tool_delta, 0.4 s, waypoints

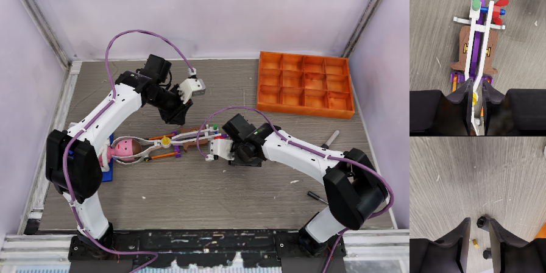R 139 891 427, -6 95 31, 4 -30 95, 24. L -83 802 515, 59 79 16, 35 -7 -93, 11. Camera 962, -1 87 49, 100 2 0

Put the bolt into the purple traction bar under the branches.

R424486496508485511499 L565506493493521493499
